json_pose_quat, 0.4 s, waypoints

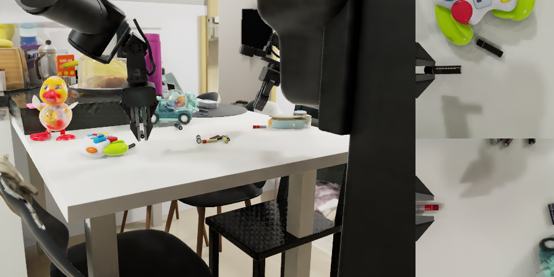R 424 -191 78, 16 32 -93, 90 -44 0, 19. L 301 260 59, 9 -8 -99, -35 -94 4, 10. Camera -587 600 272, 84 -50 -23, -51 -86 0
{"right": {"position": [0.424, -0.191, 0.078], "rotation": [0.098, -0.834, -0.520, -0.155], "gripper": 0.019}, "left": {"position": [0.301, 0.260, 0.059], "rotation": [0.031, 0.983, -0.176, 0.049], "gripper": 0.010}}

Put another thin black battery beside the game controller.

{"right": {"position": [0.404, -0.150, 0.083], "rotation": [0.086, -0.865, -0.467, -0.161], "gripper": 0.050}, "left": {"position": [0.302, 0.282, 0.020], "rotation": [0.013, 0.983, -0.178, 0.051], "gripper": 0.000}}
